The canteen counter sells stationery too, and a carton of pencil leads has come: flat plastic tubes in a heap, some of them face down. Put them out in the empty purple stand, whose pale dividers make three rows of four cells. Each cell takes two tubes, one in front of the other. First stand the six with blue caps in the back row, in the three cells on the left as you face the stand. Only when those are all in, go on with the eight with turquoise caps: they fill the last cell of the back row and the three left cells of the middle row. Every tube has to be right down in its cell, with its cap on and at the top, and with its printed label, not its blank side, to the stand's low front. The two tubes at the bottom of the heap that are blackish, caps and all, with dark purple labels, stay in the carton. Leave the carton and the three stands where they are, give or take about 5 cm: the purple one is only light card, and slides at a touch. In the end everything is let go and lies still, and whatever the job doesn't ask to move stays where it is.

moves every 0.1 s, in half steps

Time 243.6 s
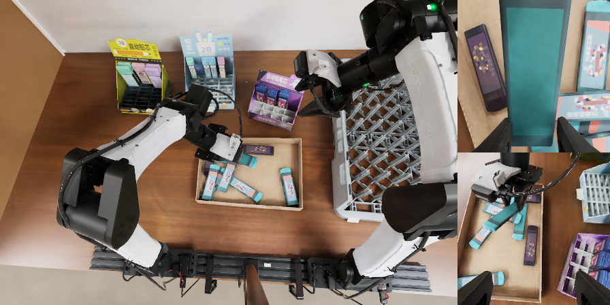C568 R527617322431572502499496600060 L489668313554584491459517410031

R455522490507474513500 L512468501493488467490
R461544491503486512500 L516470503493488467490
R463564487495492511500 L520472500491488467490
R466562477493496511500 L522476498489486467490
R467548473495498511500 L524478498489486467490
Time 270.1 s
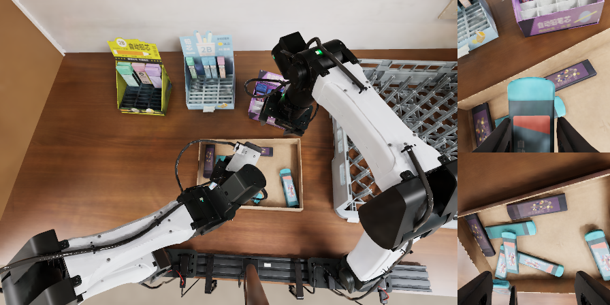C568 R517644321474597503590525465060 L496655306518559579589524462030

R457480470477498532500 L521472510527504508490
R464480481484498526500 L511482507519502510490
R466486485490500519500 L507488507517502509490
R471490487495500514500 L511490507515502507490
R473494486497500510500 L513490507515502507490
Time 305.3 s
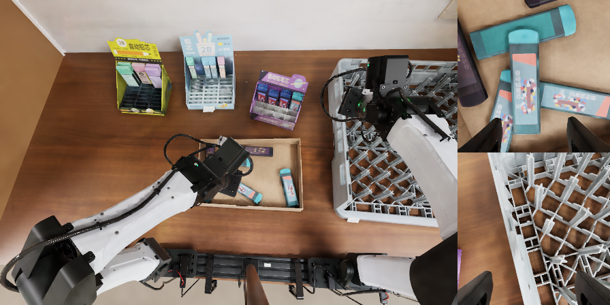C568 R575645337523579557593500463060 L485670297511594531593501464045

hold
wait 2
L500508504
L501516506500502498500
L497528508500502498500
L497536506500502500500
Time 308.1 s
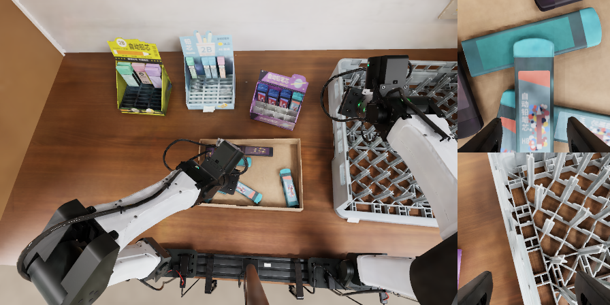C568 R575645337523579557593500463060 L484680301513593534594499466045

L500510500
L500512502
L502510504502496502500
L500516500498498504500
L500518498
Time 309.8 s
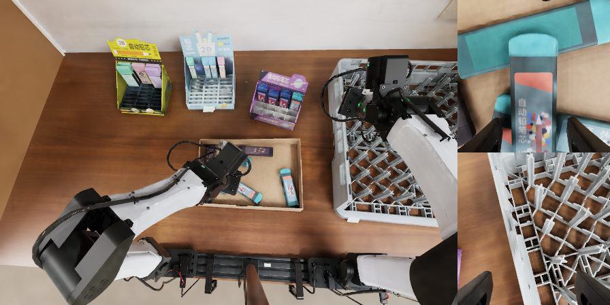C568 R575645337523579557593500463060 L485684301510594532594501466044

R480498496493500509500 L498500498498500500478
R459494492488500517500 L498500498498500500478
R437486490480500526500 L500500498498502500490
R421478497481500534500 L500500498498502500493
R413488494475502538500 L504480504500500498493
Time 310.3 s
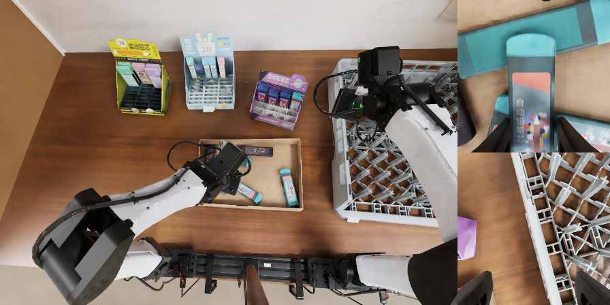C568 R566643331514588545593503464060 L485684301510594532594501466030

R409498488472502543500 L509460509502500496493
R405498489472504545500 L519436510503500494490
R401494489470504547500 L528416516505498491490
R399494489470504547500 L540406524519502490490
R397494489468504547500 L545408530531508489490
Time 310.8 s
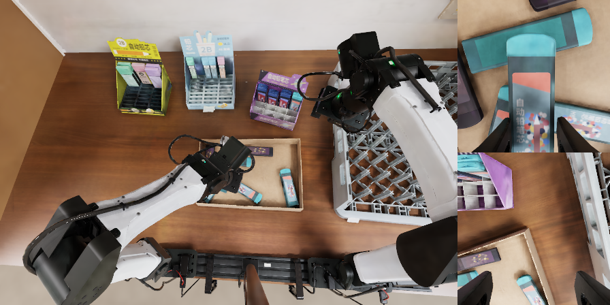C568 R551642326495596527591515461060 L486677300509595531594502466030

R396494485466502547500 L536428521538512495490
R394494484466502547500 L528442516542514500490
R394494482466502547500 L532448517546514500490
R396496479464504547500 L528454516547514504504
R408508478471504539500 L530456517549514504500
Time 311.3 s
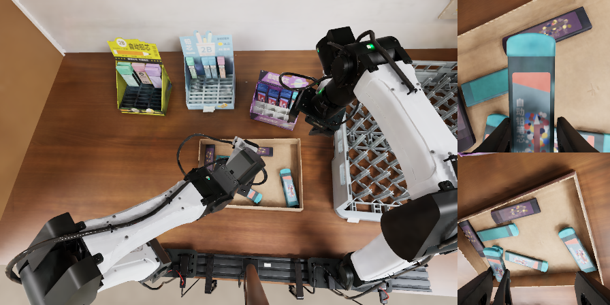C568 R532640320469595504585529456060 L496667303517582554590509457030

R420520477480504528500 L532454519549516506490
R444518483488504517500 L530454517549516506490
R470518483487504511500 L530452517551514507490
R487506493491504509500 L513464513535508509490
R492502497493504507500 L509468511533508509490
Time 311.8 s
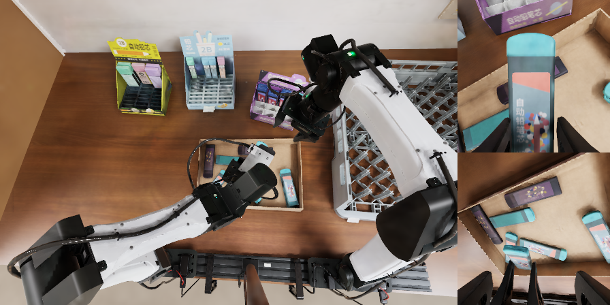C568 R524643317463593500582533454060 L504661305524566571586520452030

R492502497495502507500 L511468513533508507490
R494502497494502505500 L517472510531510507490
R494504499494502505500 L507482507521506510490
R496504498 L505488506519504510490
R498504500 L507490505517504509490
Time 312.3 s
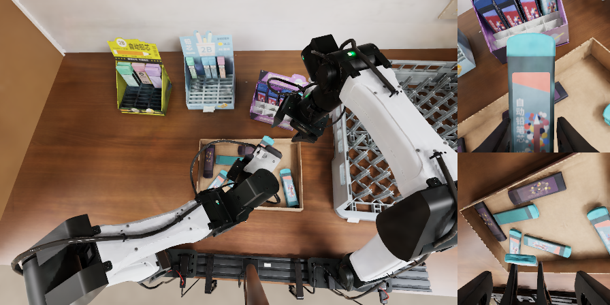C568 R523642317460592499581535453060 L508656307528552581583528453030

R500506500 L508488503517506509490
R502506502 L508490503517506509490
R502506502 L508488503519506508490
R502506502 L508490503517506509490
L502494502513504509490
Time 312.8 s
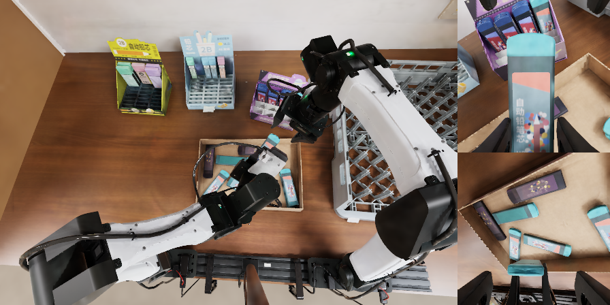C568 R523643317460592498581534452060 L511654308531544584582533453030

L498498502507502507490
L498500500505500506490
hold
hold
L498496500
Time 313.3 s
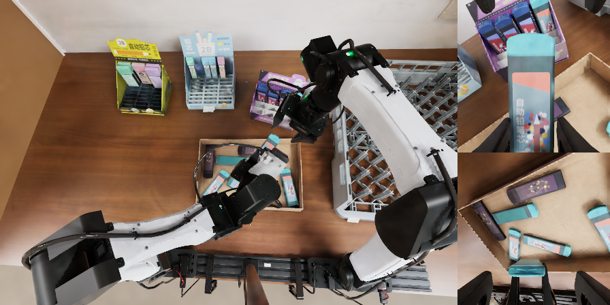C568 R523643317460592498581534452060 L511654308530543585581536453030

L498496500502500502504
hold
L500496500500500500490
hold
R494506499
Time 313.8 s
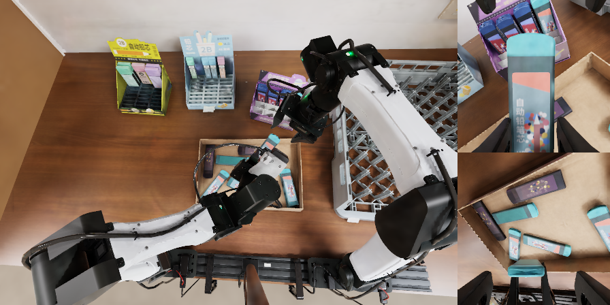C568 R523643317460592498581534452060 L511654308530543585580537453030

R488514495
R483518493
R481522488498498500500
R481518488
R485516487
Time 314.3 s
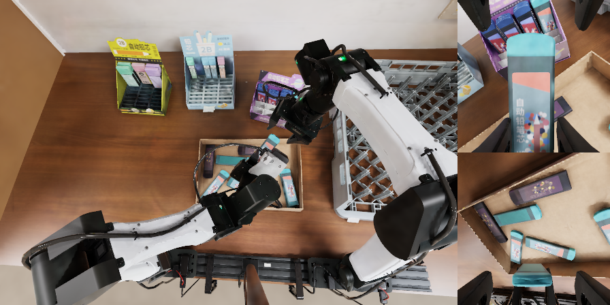C568 R520645317460591499581535452060 L511654308530543585580537453030

R487518485 L502496500
R486518481 L502496500
R488514483 L502496500502502500504
R493506487502500500500 L502496500502502500490
R495500492 L502496500502500500493
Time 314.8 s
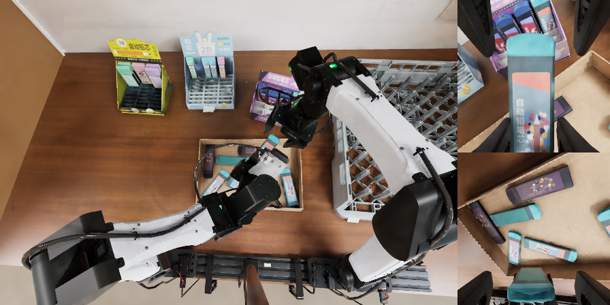C568 R519649316460592497581534452060 L511654308530543585580537453030

R497496492 L502496500500500498493
R497494492 L502496502500500498493
R497494492 L500496502
R497494492
R499492492
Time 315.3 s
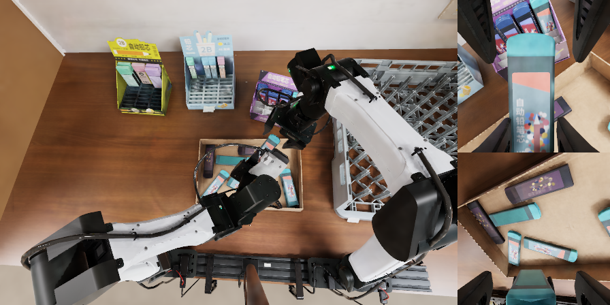C568 R518649316460592497581534452060 L511654307530543585580537453030

R501490494
R502490498
R500494500
hold
hold
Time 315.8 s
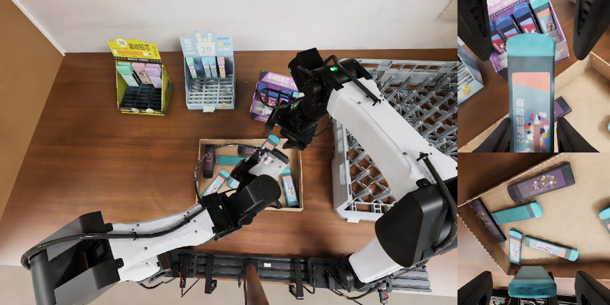C568 R518648315460591499581535453060 L511654307530543585580537453030

hold
hold
R500502500500500500461
R500500500500500500461
R500500500500500500482
R502500500500500500492
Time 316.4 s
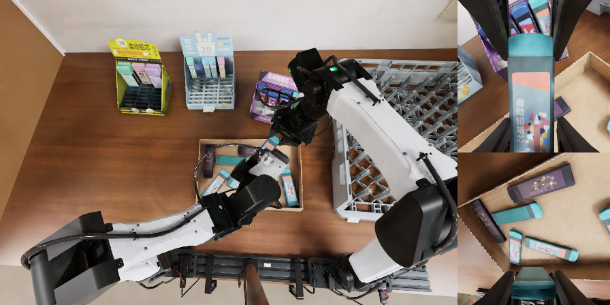C568 R518648315460591499581535453030 L511654307530543585580537453030

R502500500500500500492
R502500500500500500492
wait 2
L500498500502500500525
L500498500502500500525
L500500502502500500514
hold
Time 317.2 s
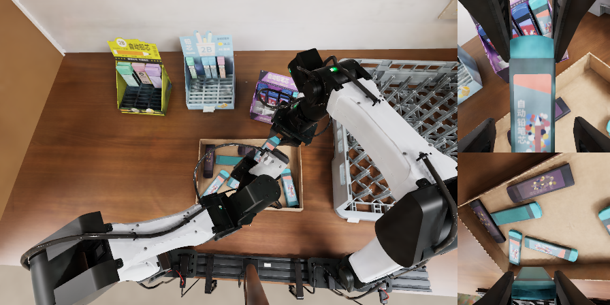C568 R518648315460592499581535452030 L511653307531543585580537453054

hold
hold
R507496511 L493496489500498500500
R514492523 L488488477500498498500
R513486537504498496490 L483484471498494496490
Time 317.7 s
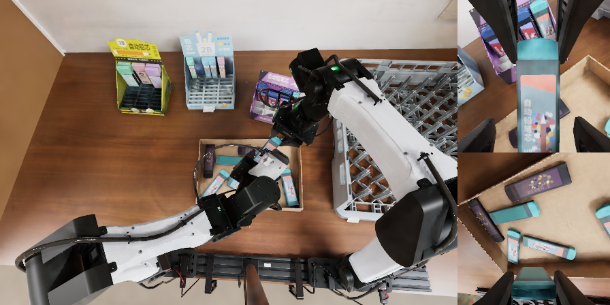C568 R519647315460592499581534452030 L511651306531542585580536453052

R511480557509498493490 L483488469495492494490
R499480560521498484490 L491500485487478491495
R493482553528502475490 L500502502480468484500
R487486551531504467490 L505502516478458476500
R478486548533504465490 L502514518476454474500
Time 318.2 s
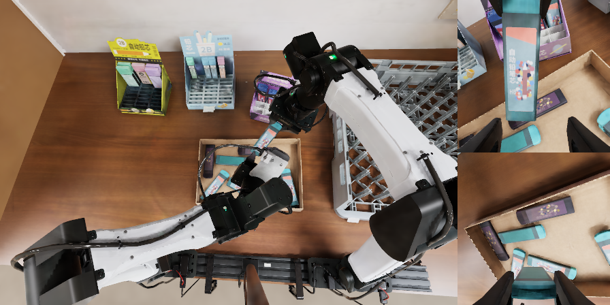C568 R518642323470595512585532458030 L510650304521550584587530460045

R479484552535506463490 L493526511474454474500
R485486554537506461490 L490528505474452474500
R485484556536508459490 L488526499474452474500
R485488554536508459490 L486526495473452472500
R483488558538508458490 L485528493473452472500
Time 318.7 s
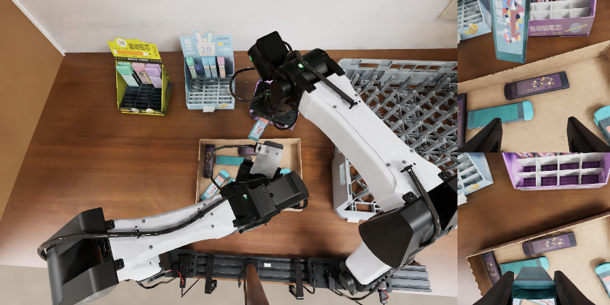C568 R513637329491593535591522465030 L507654303505564577597516480045

R483486558538510458490 L487530493473450472500
R483484558538510458490 L489530493473450472500
R483482558540510458490 L489532493471450472500
R489488559539510460490 L487532491471450472500
R493492559535510463490 L487534491470450475500
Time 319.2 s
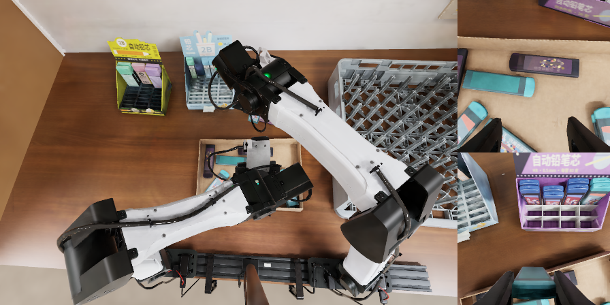C568 R509634337512582556594509467030 L504658301494577564600502507045

R504504562524508472490 L487534487470450477500
R510514563514506481490 L489534487470450477500
R509514549507502487490 L489536485470452477500
R505510534503502490490 L487536485468452479500
R502506526503502492490 L484536483466452481500
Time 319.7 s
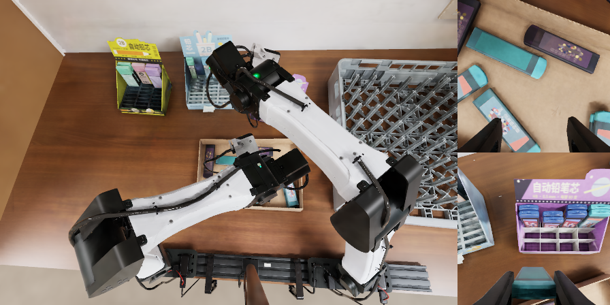C568 R509635343519577561594505466030 L501662300490588547593492535045

R500506522503502494490 L486536483466452481500
R500510520501500494490 L488536481466452481500
R500510520501500494490 L488536479466452483500
R499508516 L488536477464454483500
R501504510 L486534477464454483500
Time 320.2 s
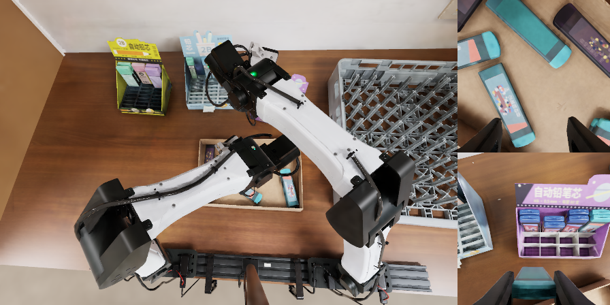C568 R509636345521576561594502466030 L498666298491596527579490561045

R501498506 L486532479466456485500
R500496504 L488530479469460487500
L492530479471466491500
L490528477471466491500
L488530477471466491500
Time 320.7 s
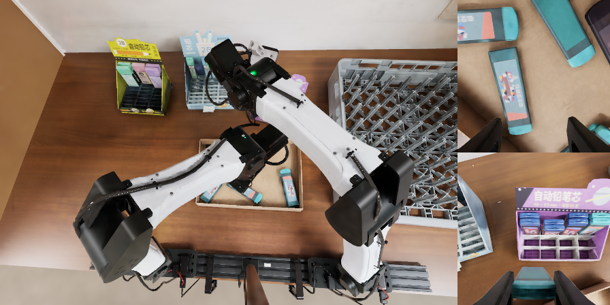C568 R509635346521576562594502466030 L497668296498599512563492578045

L486528477471468493500
L486528477476476498500
L488526477480486502500
L486526479484490505500
L484524481486492505500
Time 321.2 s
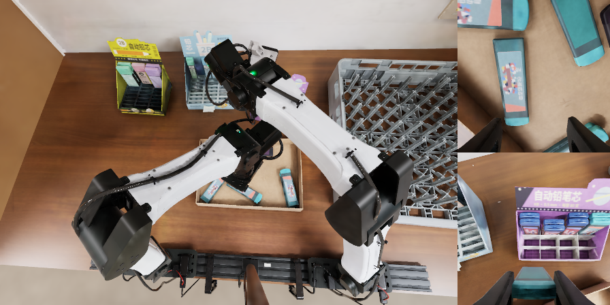C568 R509635346521576562594502466030 L497669295503600505555494583045

L484524483489494507500
L482524484489494507500
L485522485491496507500
L489516489492496505500
L493508495
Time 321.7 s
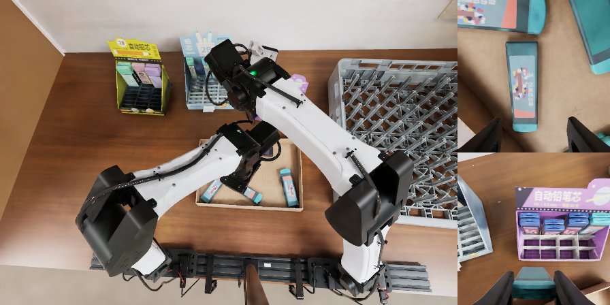C568 R509635346521576562594502466030 L496672294500600500553500585045

L498502496
hold
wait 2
R501508506 L502508496
R503516516 L501518494502502500500
R509530527 L503532492504504498500
